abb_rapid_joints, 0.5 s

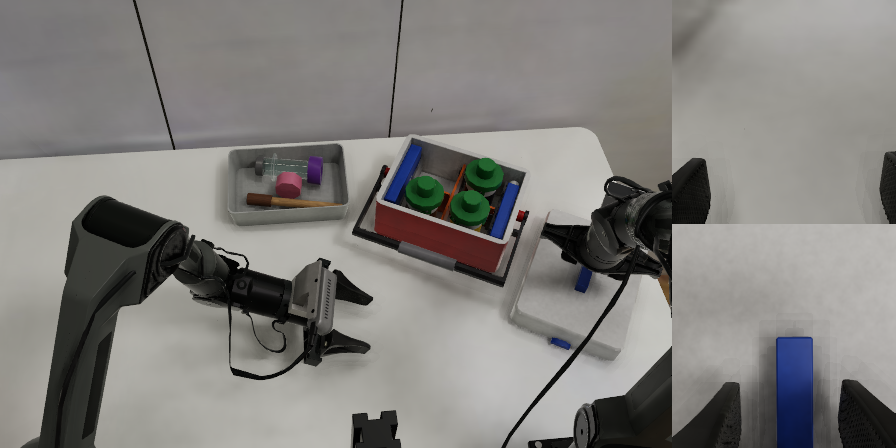R joints -11 92 -35 -28 16 45, 294 -401 73, 34 -20 -92, -52 -85 0, 40. L joints -28 133 -56 79 -61 -19, 246 -53 36, -16 -89 -42, -98 18 1, 71. Camera -211 34 919, 58 -6 -81, -10 -99 0
T_ROB_R: MoveAbsJ [-11.5,91.8,-35.5,-28.0,16.4,44.9], vmax, fine, tool0;
T_ROB_R: g_MoveTo 40.2;
T_ROB_L: MoveAbsJ [-28.5,133.2,-56.3,79.2,-60.6,-19.2], vmax, fine, tool0;
T_ROB_L: g_MoveTo 71.1;

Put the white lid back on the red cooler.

T_ROB_R: MoveAbsJ [-11.8,94.6,-34.9,-31.3,14.5,48.2], vmax, fine, tool0;
T_ROB_R: g_MoveTo 40.4;
T_ROB_L: g_MoveTo 72.4;
